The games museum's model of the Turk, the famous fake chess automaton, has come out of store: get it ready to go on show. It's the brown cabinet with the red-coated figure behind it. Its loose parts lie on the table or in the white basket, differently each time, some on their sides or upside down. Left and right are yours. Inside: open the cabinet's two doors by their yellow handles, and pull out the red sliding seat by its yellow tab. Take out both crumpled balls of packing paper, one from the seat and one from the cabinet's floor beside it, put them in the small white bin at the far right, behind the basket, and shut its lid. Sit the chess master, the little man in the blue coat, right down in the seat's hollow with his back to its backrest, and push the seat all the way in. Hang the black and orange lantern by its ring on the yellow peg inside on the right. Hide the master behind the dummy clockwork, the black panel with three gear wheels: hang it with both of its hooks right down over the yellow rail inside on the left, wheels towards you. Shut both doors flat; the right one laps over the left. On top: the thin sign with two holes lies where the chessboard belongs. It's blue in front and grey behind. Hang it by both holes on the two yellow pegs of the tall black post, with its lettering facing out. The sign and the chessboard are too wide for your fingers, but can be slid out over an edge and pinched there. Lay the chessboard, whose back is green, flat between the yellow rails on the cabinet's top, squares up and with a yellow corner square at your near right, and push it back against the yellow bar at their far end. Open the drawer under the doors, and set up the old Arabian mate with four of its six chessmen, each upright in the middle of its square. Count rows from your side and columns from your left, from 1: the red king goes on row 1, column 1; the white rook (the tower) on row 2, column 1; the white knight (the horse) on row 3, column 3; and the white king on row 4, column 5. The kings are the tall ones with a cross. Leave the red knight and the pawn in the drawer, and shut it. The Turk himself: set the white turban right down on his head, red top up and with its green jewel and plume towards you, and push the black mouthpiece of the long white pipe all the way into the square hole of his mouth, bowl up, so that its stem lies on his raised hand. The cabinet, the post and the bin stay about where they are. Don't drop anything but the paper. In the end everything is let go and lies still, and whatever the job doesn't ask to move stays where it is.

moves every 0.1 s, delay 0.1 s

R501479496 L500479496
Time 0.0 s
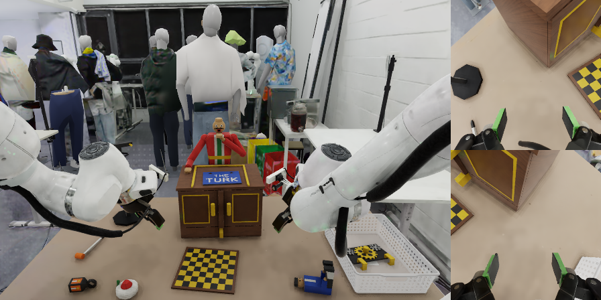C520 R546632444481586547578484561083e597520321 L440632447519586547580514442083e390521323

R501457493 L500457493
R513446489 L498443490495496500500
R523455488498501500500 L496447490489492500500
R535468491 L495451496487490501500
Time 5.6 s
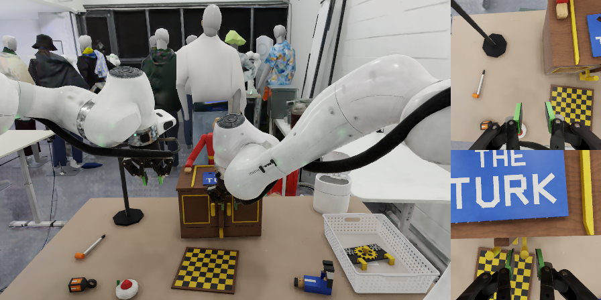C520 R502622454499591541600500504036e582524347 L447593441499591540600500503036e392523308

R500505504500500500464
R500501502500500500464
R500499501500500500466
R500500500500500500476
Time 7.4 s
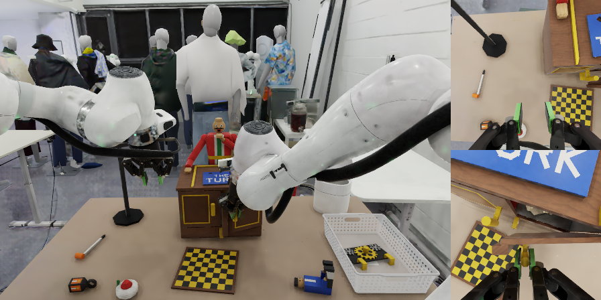C520 R507624445482591537590500544014e586521336 L447593441499591540600500503036e392523308

R515500486500481500490
R516500487500481501490
R517500488500481501490
R517500489500481501490
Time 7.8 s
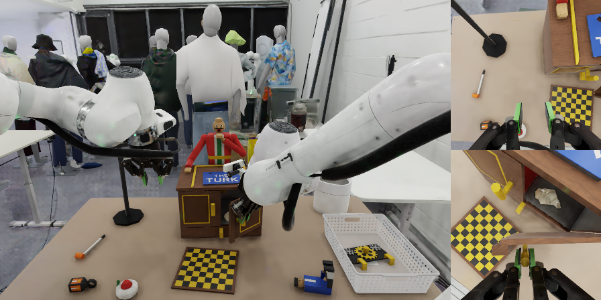C520 R514624439472591531574500568014e590520329 L447593441499591540600500503036e392523308

R518500491500481500490
R519500492499481500490
R519500493499481500490
R519500495500481501490
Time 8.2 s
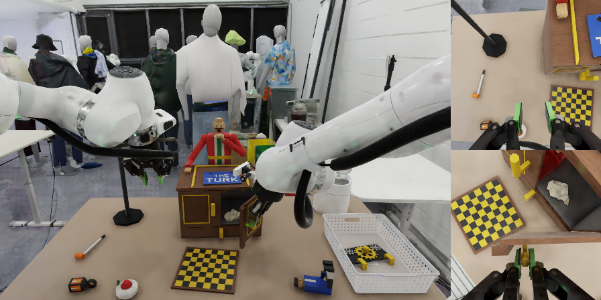C520 R522624435465591521552500586014e594520326 L447593441499591540600500503036e393523308

R519500496500481501490
R517500498500483500490 L515503501
R515500499499485500490 L529507502499501499500
R512499500499488500490 L534509504
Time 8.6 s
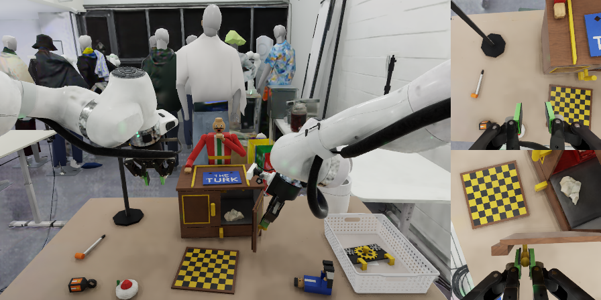C520 R528624433461591513531499595014e597520325 L450594441499592540600500503036e393523310

R512499501499487500490 L530508505
R512499501500486500490 L530507504
R511499502500487500490 L531508503
R511499502500488500490 L530509505
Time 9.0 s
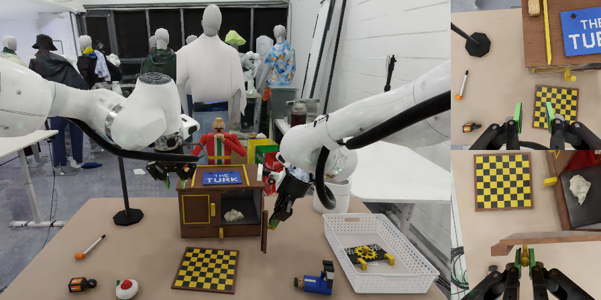C520 R535624434459591504510500600014e599520327 L466598442500592539600499502036e397522319

R512499503499486500490 L531508506
R512499503499487500490 L530507504
R511499504499487500490 L530505505
R512499505500486499490 L531504505
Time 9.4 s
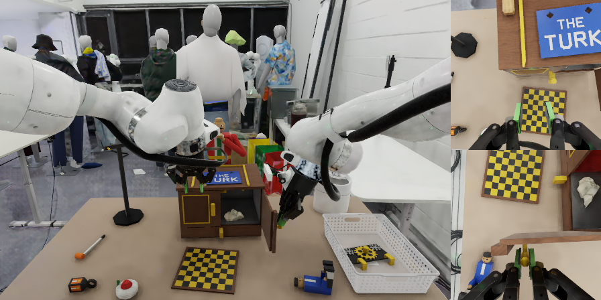C520 R540624435459591498493500600014e599520330 L477601443500592539600499502036e401521327

R512499505499487499490 L531503504
R512499506499486499490 L521514509501499501500
R513499508499484500490 L512524514
R511499507499488500490 L509525513
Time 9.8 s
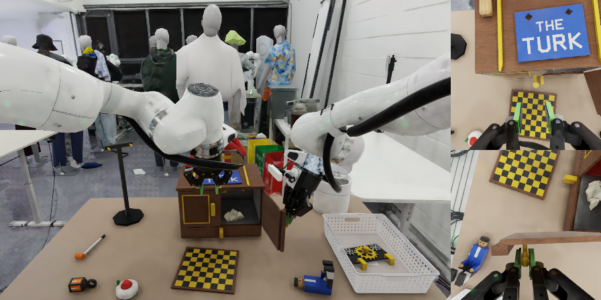C520 R546624437460591488470499595014e597520336 L488607446499592539600500503036e404522337

R511499508499487500490 L505511507
R514499511500482499490 L500497501
R510499508499488499520 L499496498
R504499503499497499520
